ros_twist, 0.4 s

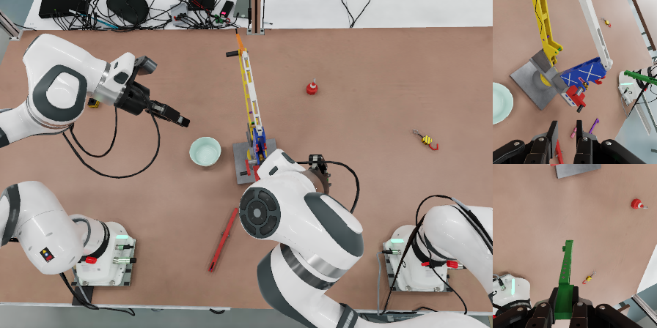R 107 -159 393, 41 -46 -78, 89 4 45, 20. L 280 206 368, -7 -71 -70, -48 -59 65, 24. Camera -124 9 1060, 38 3 -93, 2 -100 -3

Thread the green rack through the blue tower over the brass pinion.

right_twist: {linear: {x: -0.058, y: 0.124, z: -0.154}, angular: {x: 0.12, y: -1.22, z: 0.26}}
right_gripper: {position: 0.000}
left_twist: {linear: {x: 0.001, y: -0.001, z: 0.001}, angular: {x: 0.00, y: -0.01, z: -0.01}}
left_gripper: {position: 0.025}
